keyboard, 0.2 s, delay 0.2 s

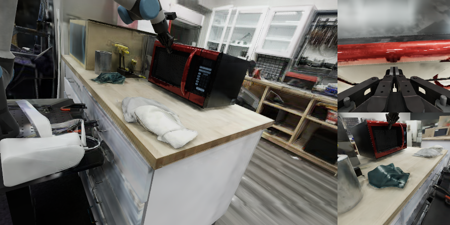R 6 13 958, 50 77 40, 63 -1 -78, 1. Camera 267, 7 37 93, 98 -19 0

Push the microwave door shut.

> a4 r7 s3 x1
